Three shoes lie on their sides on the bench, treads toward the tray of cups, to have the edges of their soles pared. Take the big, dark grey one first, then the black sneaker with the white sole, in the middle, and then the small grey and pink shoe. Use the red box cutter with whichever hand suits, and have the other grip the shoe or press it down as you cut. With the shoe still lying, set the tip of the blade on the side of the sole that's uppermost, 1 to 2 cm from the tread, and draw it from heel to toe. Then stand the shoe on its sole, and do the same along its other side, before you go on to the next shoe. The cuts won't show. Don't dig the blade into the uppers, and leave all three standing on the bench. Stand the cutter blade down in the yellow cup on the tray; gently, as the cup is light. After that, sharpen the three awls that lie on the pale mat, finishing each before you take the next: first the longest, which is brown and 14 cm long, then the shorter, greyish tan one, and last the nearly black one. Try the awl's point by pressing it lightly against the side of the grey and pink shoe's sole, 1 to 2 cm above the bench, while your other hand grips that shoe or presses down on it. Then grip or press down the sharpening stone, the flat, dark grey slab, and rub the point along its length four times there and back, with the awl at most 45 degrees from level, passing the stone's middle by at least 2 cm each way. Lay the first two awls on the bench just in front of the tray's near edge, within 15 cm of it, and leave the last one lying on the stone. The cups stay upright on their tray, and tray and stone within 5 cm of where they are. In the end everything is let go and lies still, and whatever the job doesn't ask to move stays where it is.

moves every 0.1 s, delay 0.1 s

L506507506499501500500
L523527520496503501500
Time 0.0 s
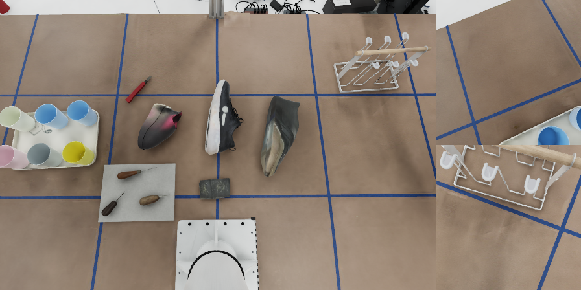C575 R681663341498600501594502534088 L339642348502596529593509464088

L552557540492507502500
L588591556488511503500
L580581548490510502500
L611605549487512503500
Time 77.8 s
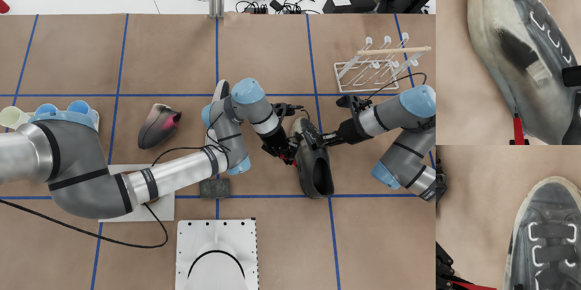C575 R586695303453587489586549515000 L566698292554571455568431475011

R502503500 L496501526504496499490
R502503500 L496501526504496499490
R502503500 L497500526505496499490
R502503500 L497500524504497499490
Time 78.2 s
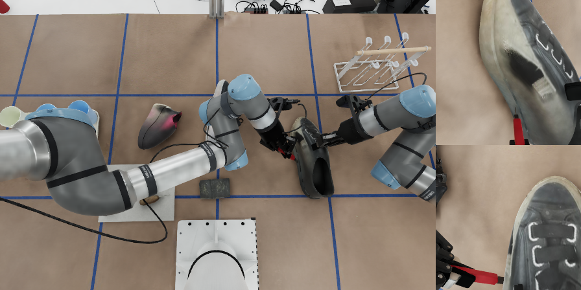C575 R586695303453587489586549515000 L565699297556572458569432475011

R502503500 L498499522504497499490
R502503500 L498499522504497499490
R502503500 L498499522504496499490
R502503500 L498499524505496500490
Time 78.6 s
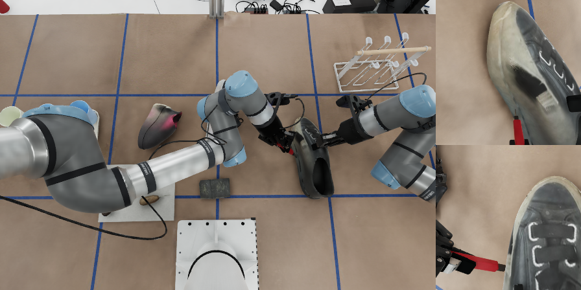C575 R586695303453587489586549515000 L564699302558572462569432474011

R502503500 L498499525505496500490
R502503500 L497499525505496500490
R502503500 L497499525505496500490
R502503500 L497499525505496500490
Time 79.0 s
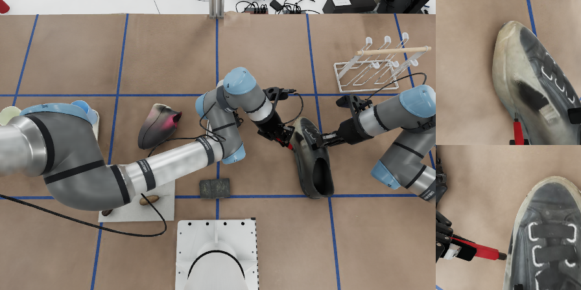C575 R586695303453587489586549515000 L564699307559574466569433474011

R502503500 L497499525505496500490
R502503500 L497499526505496500490
R502503500 L497499526505497500490
R502503500 L498499527506497501490
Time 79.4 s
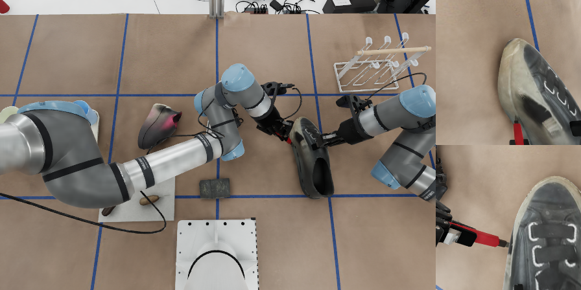C575 R586695303453587489586549515000 L563698312560575471570434473011

R502503500 L499499527506498501490
R502503500 L501498527506499501490
R502503500 L502498527506500501490
R502503500 L503498527506501501490
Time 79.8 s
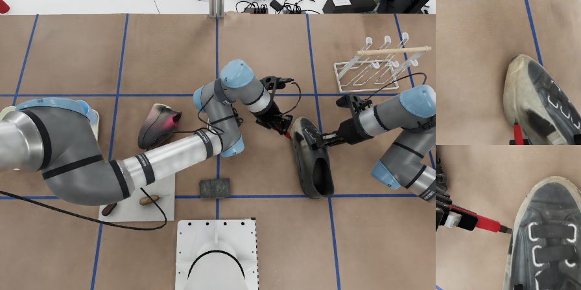C575 R586695303453587489586549515000 L563698319559577476571436471011

R502503500 L503497527506502501490
R502503500 L502498521505501501490
R502503500 L503497521505502502490
R502503500 L504497522505502502490
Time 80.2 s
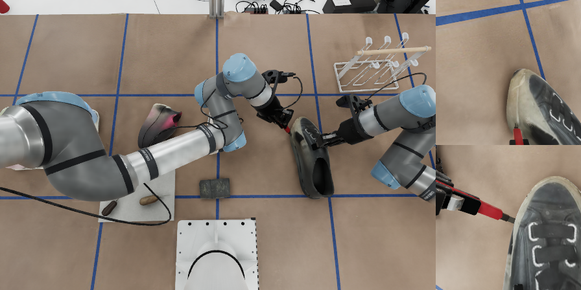C575 R586695303453587489586549515000 L564698324558578478571438467011

R502503500 L504498518504502502490
R502503500 L506498519504502502490
R502503500 L507498520505502502490
R502503500 L506498516504501501490
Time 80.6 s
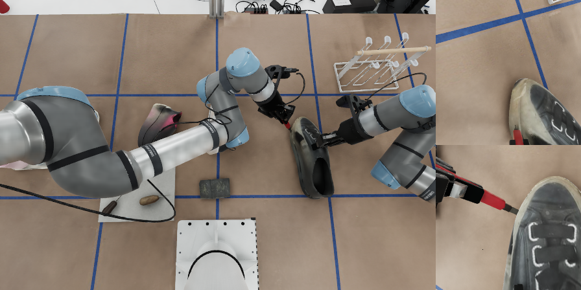C575 R586695303453587489586549515000 L565698328557580480572440464011

R502503500 L507497517505500501490
R502503500 L509497518506499502490
R502503500 L510497519505499501490
R502503500 L510497520503499501490
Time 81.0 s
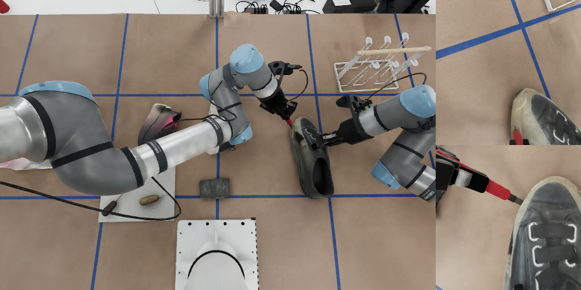C575 R586695303453587489586549515000 L567697332555582483573443462011

R502503500 L504495517
R502503500 L497491514
R502503500 L489477510
R502503500 L482464506
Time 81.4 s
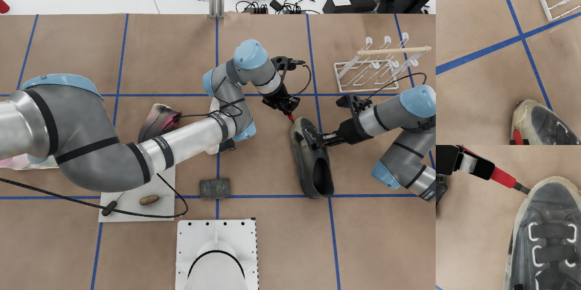C575 R586695303453587489586549515000 L568695336555582485573444461011

R502503500 L465455497500496507490
R502503500 L450449488499491513490
R502503500 L438446480498487518490
R502503500 L429444475498484522490
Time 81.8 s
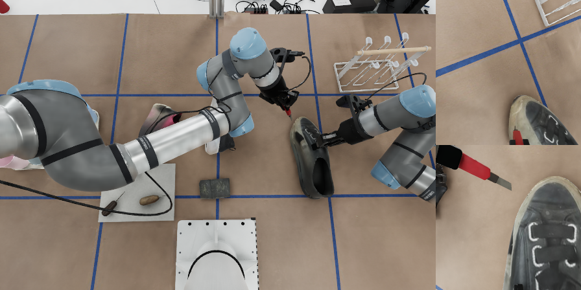C575 R586695303453587489586549515000 L562686335552584486576447463011

R502503500 L442457479498487518490
R502503500 L440457478498486519490
R502503500 L438456478498485520490
R502503500 L451465483499488516490
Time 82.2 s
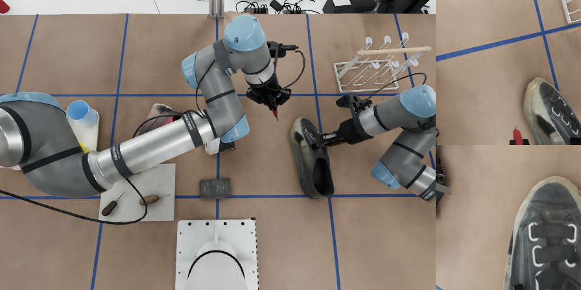C575 R586695303453587489586549515000 L546673329537592490589461475011

R502503500 L464475488499491511490
R502503500 L477486494500495507490
R502503500 L487494498500497503490
R502503500 L493498500
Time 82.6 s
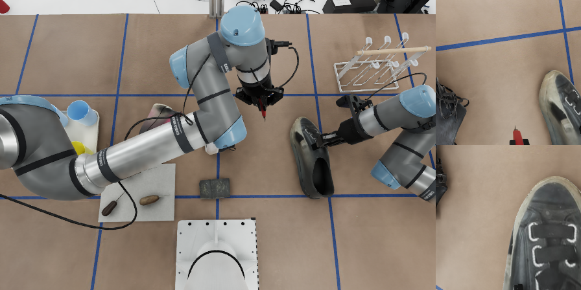C575 R586695303453587489586549515000 L538667326529595492593469482011

R502503500 L496500501
R502503500 L498501501
R502503500 L499501501
R502503500
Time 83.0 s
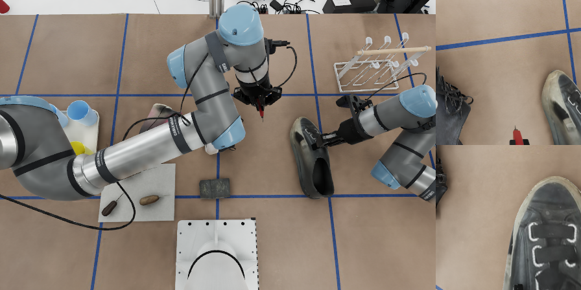C575 R586695303453587489586549515000 L537666326529595492594470483011

R502503500
R502503500
R502503500
R502503500
R502503500
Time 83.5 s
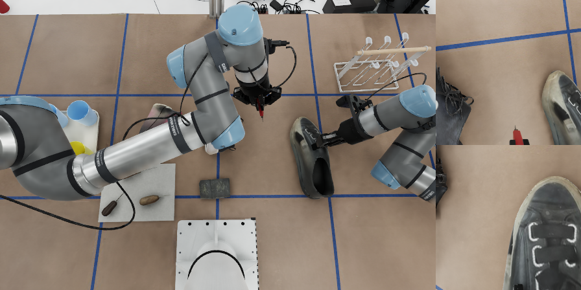C575 R586695303453587489586549515000 L537667326529595492594470483011

R502503500
R502503500
R502503500
R502496500
R502489500
R510471500497507499500
R517455500494514498500
R516459500484534496500
R513469500474552494500
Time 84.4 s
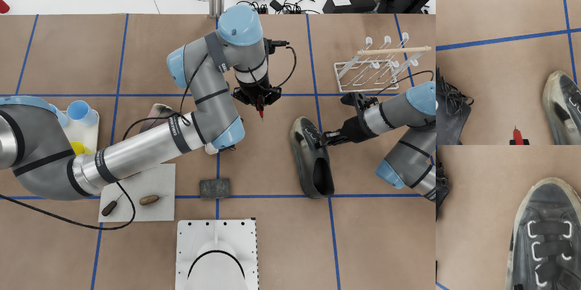C575 R588690303453588490587548509000 L537667326529595492594470483011

R508482500465566493500
R505491500460575492500
R503496500457580491500
R502498500456583491500
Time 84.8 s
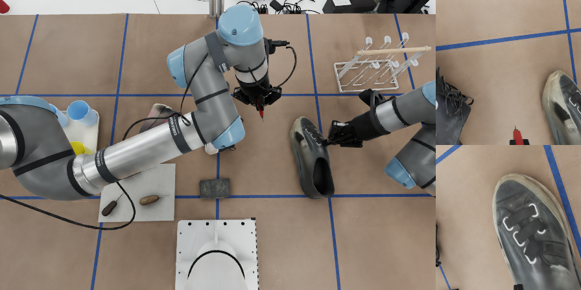C575 R590684302453588491578536448000 L537667326529595492594470483011

R501493500465565493500
R501487500475547495500
R501488500484529497500
R501490500492516498500
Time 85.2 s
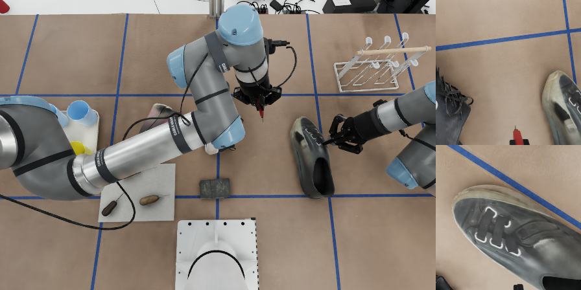C575 R590682302453588491543513411000 L537667326529595492594470483011

R501494500496507499500
R501497500498503499500
hold
hold
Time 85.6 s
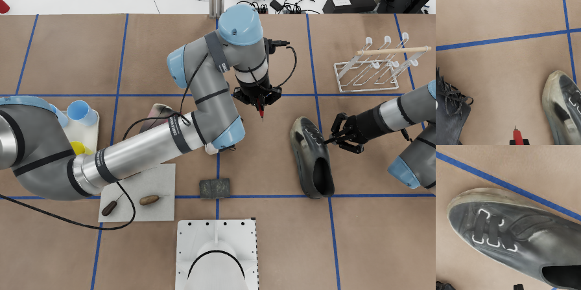C575 R590680302453588491538510408000 L537667326529595492594470483011

hold
hold
L495502497500499501490
L482505489500498503490
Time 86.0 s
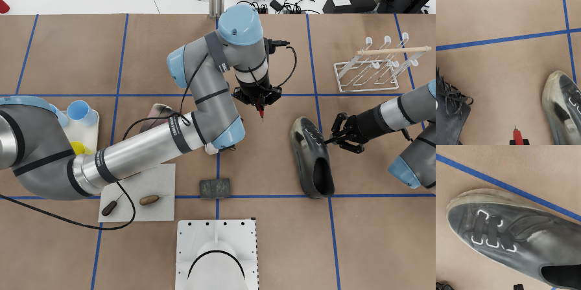C575 R590680302454588490537509408000 L537667326529595492594470483011

L462509477500496506490
L439512464501493509490
L419512452501492511490
L405510445502491513490
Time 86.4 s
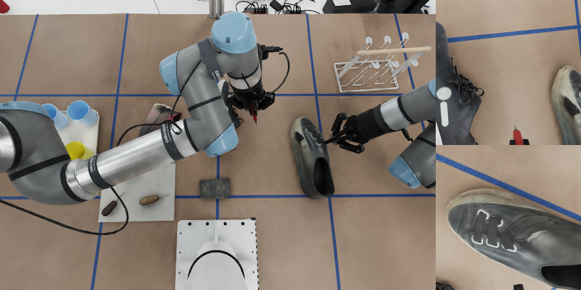C575 R590680302454588490537509408000 L530668321526596493595474485011

L400505443502491513490
L405501448502491512490
L423499459502493509490
L447499472501495506490
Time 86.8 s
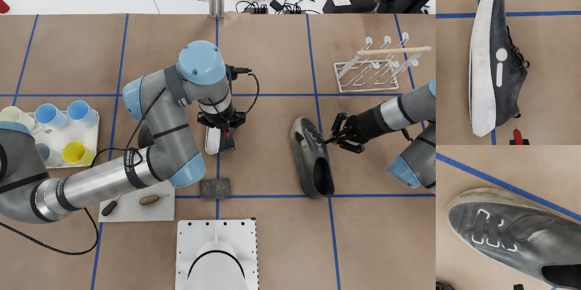C575 R590680302454588490537509408000 L505669307515599497599485493011

L468499484501497504490
L482500491
L491500496
L495501498
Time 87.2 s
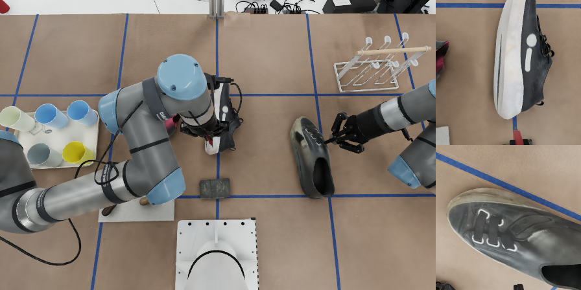C575 R590680302454588490537510408000 L498669303512599498599488495011

L497501499
L498501500
hold
hold
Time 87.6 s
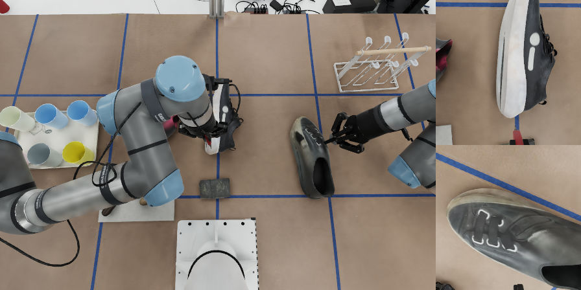C575 R590680303454588490537509408000 L497669303512599498599488496011

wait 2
R493503505500502500500
R474511519500506499500
R445520538499512498500
R409529556499518498500
R374532568499524498500
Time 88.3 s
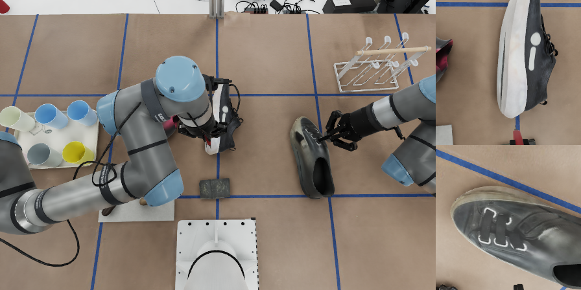C575 R584683306454588492533509406000 L497669303512599498599488496011

R392525555499521498500
R371521555499523499500
R403513537499517500500
R384509537499520501500
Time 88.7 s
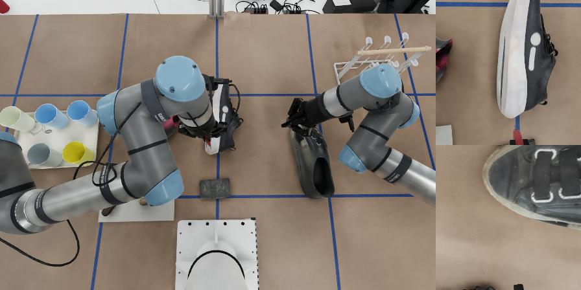C575 R553690322455589500513507401000 L497669303512599498599488496011

R372503533499521502500
R396501525499517501500
R397496521499517502500
R418494514499513502500
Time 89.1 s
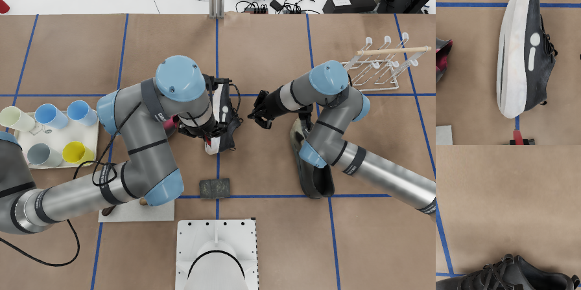C575 R530691329455589506500507400000 L497669303512599498599488495011

R442495509499510501500
R463496505499506501500
R480497503500503500500
R490498501
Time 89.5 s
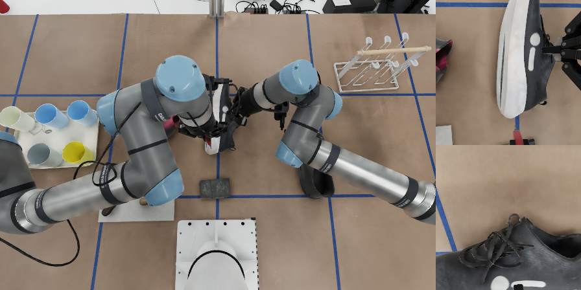C575 R514690332454588510490506401000 L497669303512599498599488495011

R495499501
R497499500
hold
hold
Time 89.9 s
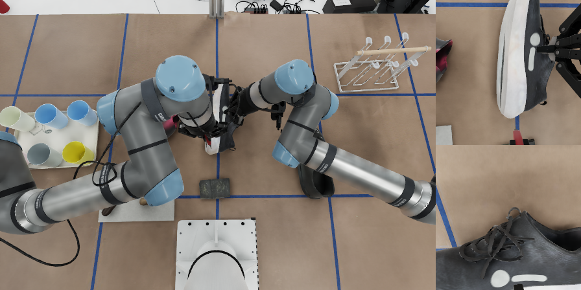C575 R512690332455589510490506401000 L497669303512599498599488495011

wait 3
R501502500
R501505500
R501506500
R501507500
R501508500
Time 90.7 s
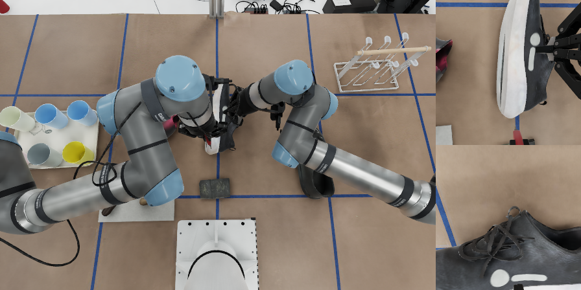C575 R512691332454588510490506401000 L497669303512599498599488495011

R501508500
R501507500
R501507500
R501506500
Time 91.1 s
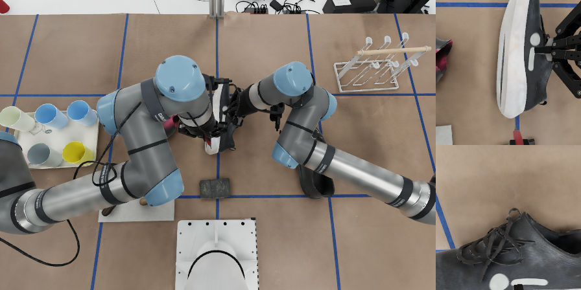C575 R512692332454588510490506401000 L497669303512599498599488495011

R501506500
R501505500
R501505500
R501505500
